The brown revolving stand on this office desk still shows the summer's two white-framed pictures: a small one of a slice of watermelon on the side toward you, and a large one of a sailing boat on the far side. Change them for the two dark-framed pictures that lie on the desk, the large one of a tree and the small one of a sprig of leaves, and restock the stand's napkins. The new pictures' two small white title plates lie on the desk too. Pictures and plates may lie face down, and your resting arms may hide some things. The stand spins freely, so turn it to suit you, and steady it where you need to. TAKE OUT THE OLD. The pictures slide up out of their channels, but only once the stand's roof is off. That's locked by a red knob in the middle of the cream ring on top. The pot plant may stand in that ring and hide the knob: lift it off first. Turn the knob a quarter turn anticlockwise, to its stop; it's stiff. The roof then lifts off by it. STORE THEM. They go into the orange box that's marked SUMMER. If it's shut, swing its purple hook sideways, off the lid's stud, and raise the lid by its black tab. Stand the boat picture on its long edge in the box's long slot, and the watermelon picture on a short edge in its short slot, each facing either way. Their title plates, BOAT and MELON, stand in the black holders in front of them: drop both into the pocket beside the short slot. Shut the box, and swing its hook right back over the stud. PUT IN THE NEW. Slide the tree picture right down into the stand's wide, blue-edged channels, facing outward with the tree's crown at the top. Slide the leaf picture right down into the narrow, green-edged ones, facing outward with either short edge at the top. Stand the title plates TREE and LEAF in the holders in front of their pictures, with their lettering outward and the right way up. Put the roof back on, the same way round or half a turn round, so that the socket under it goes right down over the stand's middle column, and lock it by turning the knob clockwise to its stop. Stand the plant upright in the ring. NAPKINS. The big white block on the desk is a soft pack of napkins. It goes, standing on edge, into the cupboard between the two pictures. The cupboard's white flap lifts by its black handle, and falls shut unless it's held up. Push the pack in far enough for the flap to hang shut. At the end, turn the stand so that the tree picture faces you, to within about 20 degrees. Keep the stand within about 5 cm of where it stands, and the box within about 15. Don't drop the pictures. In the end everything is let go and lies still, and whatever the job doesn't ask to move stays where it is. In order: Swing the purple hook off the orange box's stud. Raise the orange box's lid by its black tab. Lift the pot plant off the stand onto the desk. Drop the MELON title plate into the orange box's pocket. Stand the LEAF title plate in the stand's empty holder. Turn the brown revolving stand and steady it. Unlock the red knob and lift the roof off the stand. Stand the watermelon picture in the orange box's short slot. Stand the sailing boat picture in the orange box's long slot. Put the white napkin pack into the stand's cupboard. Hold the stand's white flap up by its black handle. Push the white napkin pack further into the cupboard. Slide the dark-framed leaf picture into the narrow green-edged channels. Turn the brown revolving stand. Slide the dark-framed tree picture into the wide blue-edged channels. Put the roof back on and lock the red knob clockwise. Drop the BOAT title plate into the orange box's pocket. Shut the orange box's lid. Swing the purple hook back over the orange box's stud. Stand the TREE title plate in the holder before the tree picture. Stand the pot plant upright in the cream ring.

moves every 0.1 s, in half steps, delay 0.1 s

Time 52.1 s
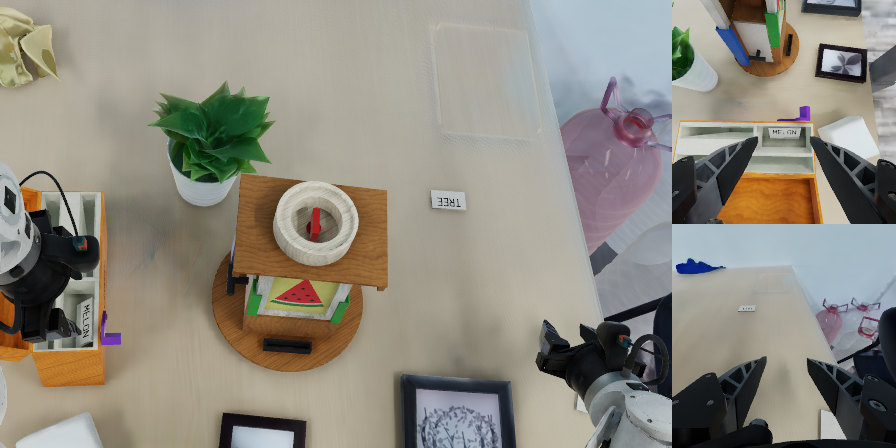C561 R634781357501562579600503497052e592757243 L466755348534594504510500400066e454643286

R571556415487532496500e486488448
R543536441491520497500e491490466
R514516474496508499500e495496485
R503504491
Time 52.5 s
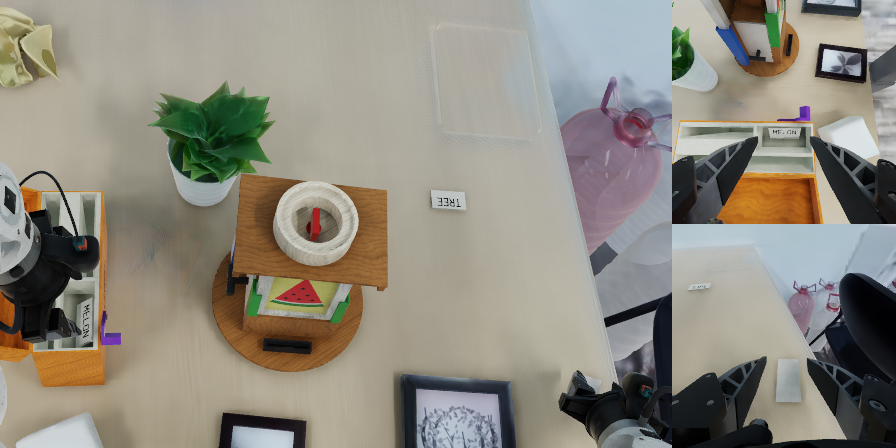C561 R646790344517567572597500477052e590755235 L466755348534594504510500400066e454643286

hold
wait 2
R500506497
R500510497
R500512497
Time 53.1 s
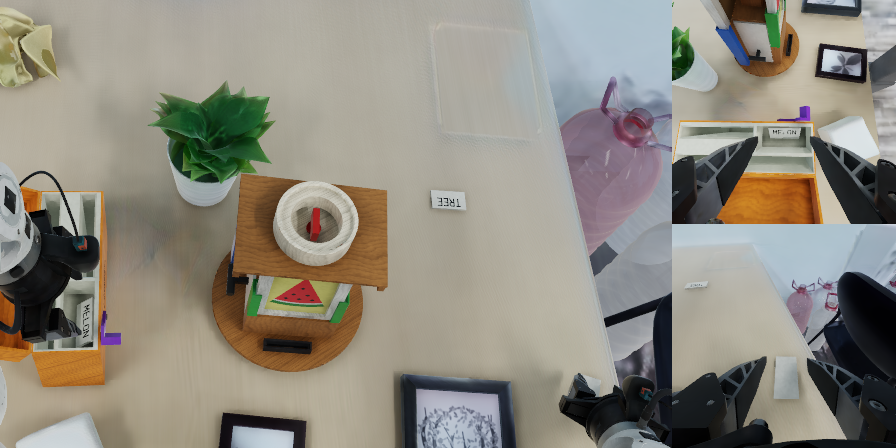C561 R646791343518567572597500477052e590755234 L466755348534594504510500400066e454643286

R500514497
R501514496
R500514494
R501512496
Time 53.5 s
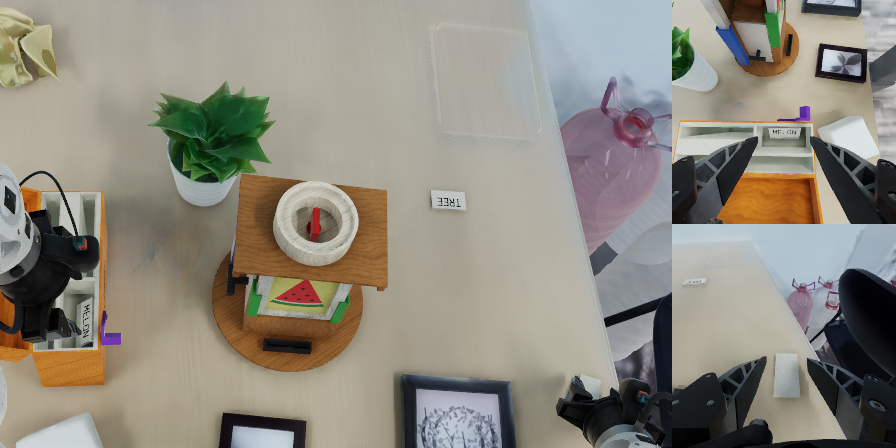C561 R646793343518567572597500477052e589754234 L466755348534594504510500400066e454643286

R501512496
R501512496
R501510496
R501508496
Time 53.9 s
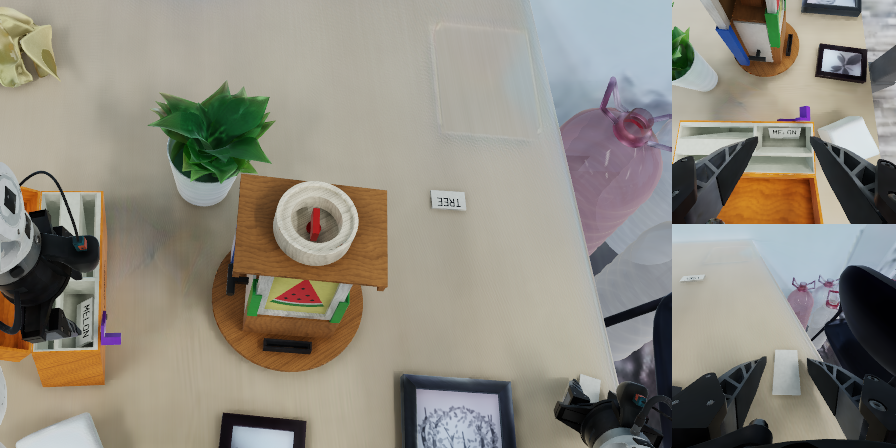C561 R646795342517567572597500477052e589754233 L466755348534594504510500400066e454643286

R501506499
R501506499
R501504499
R500504500
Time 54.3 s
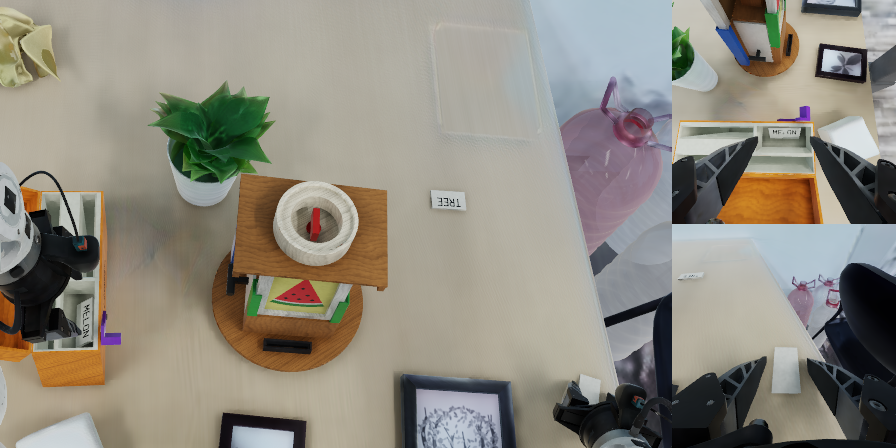C561 R646796342518567572597500477052e588754233 L466755348534594504510500400066e454643286

hold
hold
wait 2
R500502500
R500504500
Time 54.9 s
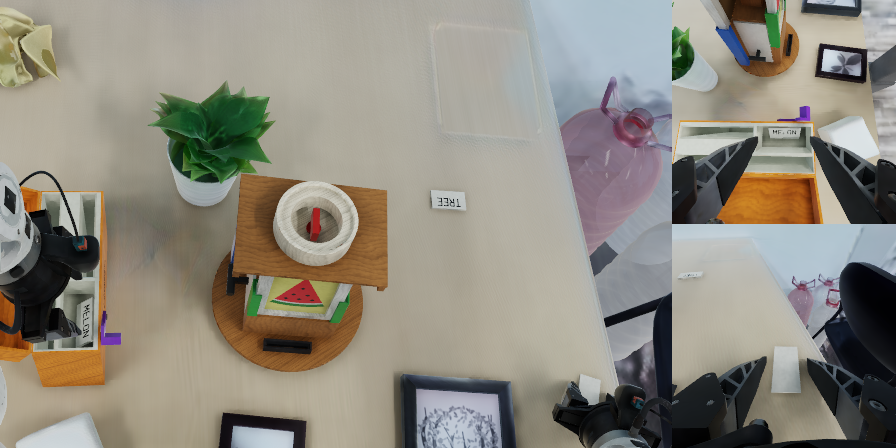C561 R646796342518567572597500477052e588754233 L466755348534594504510500400066e454643286

R501504499501502501500
R501506499
R500500500
hold
